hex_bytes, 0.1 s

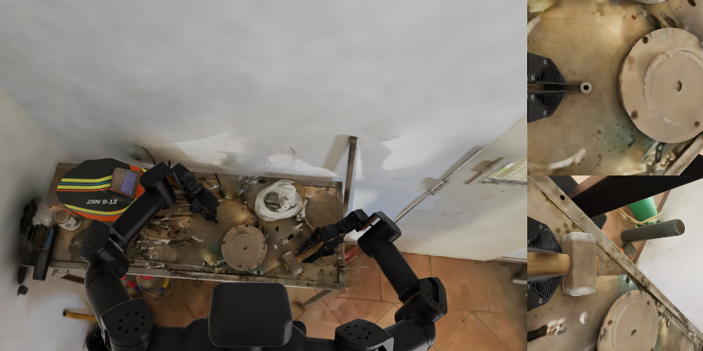R 162 1253 252, -65 67 -36, -49 0 87, 25. L -179 1265 404, 26 93 -25, -69 0 -72, 7. Camera 1282, 1 91 41, 100 -2 0

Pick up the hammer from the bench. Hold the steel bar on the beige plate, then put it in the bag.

8068067E2800800800FF68027FC7FC809800802FFF
